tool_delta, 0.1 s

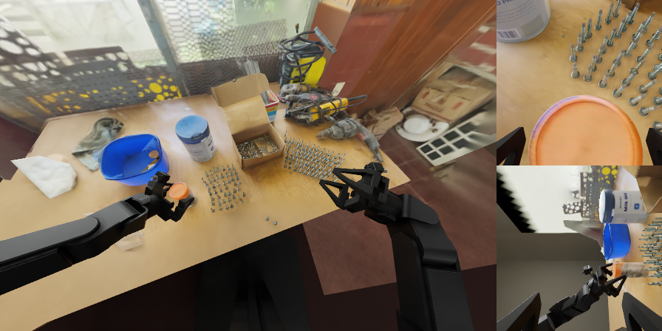R 208 316 146, -85 -1 53, -1 100 1, 64. L -231 467 160, 37 70 61, 85 0 -53, 93. Base. Camera 568, 1 87 50, 100 -1 0

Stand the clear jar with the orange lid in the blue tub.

R500500500500500500501 L500500500500500500498 B500500500
